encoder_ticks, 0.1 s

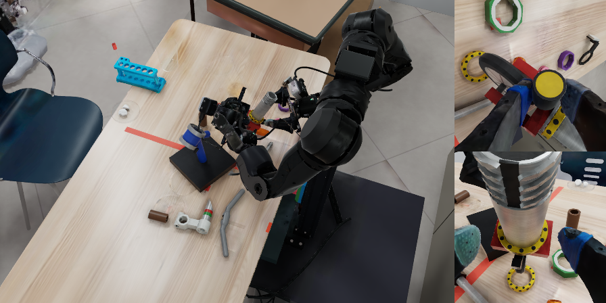R joints -28 32 -24 82 15 6 44, 210 -103 144, 84 54 -5, 54 -84 -4, 64. L joints -28 -9 43 78 -68 26 62, 274 -76 136, 6 -65 -76, -8 -76 65, 22. Camera -20 739 1240, 21 -52 -83, -93 -38 0
1732,2415,1777,2976,2214,2120,2552,64,1734,1946,2535,2939,1270,2341,2753,22

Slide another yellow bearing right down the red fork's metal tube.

1718,2422,1782,2978,2215,2117,2569,65,1734,1946,2535,2939,1270,2341,2753,0
